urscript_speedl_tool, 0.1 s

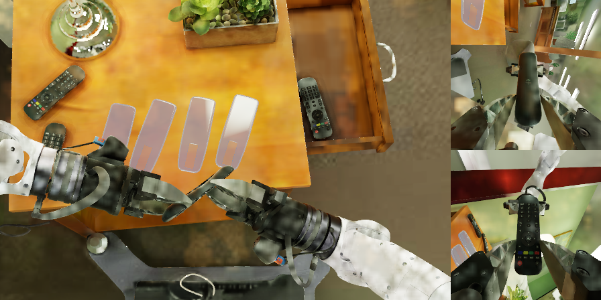R -15 898 210, -89 -31 34, 35 -93 8, 43. L -74 870 167, 93 32 -17, 34 -93 12, 42. Camera 1099, 0 96 29, 100 0 0

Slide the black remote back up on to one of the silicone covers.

speedl(in_tool([0.001, 0.001, -0.052, 0.00, -0.02, 0.06]), a=5) # right
rq_move(110) # right
speedl(in_tool([0.002, 0.005, -0.029, 0.00, 0.00, 0.00]), a=5) # left
rq_move(255) # left
